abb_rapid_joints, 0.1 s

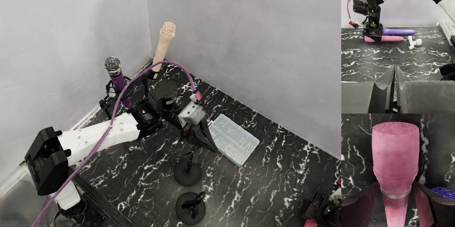R joints -11 139 117 -54 -3 -11, 488 -394 16, 24 0 -97, 1 -100 0, 54. L joints -17 102 79 21 74 3, 379 21 307, -2 -100 0, -100 2 -2, 0. Camera 149 -3 853, 39 29 -87, 61 -79 0
T_ROB_R: MoveAbsJ [-11.1,139.3,116.6,-53.6,-3.1,-10.7], vmax, fine, tool0;
T_ROB_R: g_MoveTo 53.8;
T_ROB_L: MoveAbsJ [-16.7,102.1,79.4,20.6,74.4,3.1], vmax, fine, tool0;
T_ROB_L: g_MoveTo 0.0;

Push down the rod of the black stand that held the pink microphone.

T_ROB_R: g_MoveTo 54.4;
T_ROB_L: MoveAbsJ [-16.8,105.1,75.2,18.7,74.6,2.6], vmax, fine, tool0;
